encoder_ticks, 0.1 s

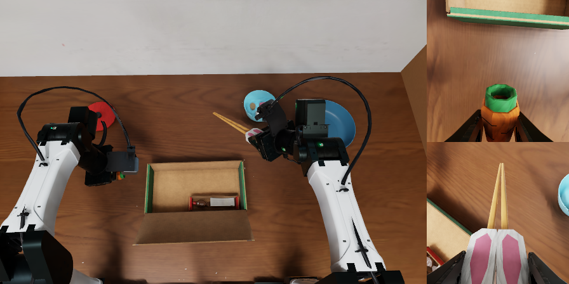R joints 1 90 78 -44 -28 -22, 394 -166 220, 48 47 -74, 57 -81 -15, 45. L joints 1 102 84 -75 10 86, 320 235 135, -2 -15 -99, -100 -8 3, 23. Camera 78 -32 896, 41 -2 -91, -2 -100 1
2065,3068,2937,1543,1731,1800,45,2057,3205,3009,1200,2159,3030,23

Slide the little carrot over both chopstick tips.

2057,3042,2807,1636,1534,1645,35,2048,3251,3084,1171,2178,3142,0
